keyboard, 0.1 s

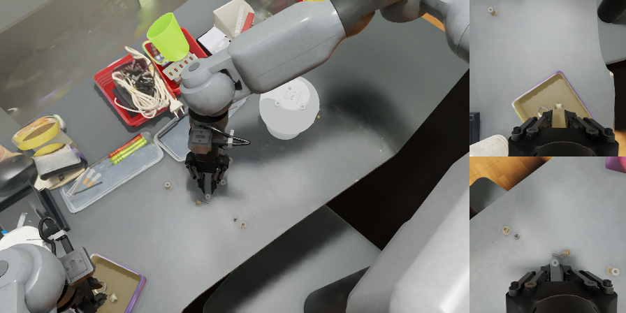R -61 950 293, -2 94 -34, -100 1 9, 18. L -256 865 64, 9 99 6, 54 0 -84, 21. Camera 973, 0 93 37, 100 0 0

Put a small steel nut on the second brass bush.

L> x1
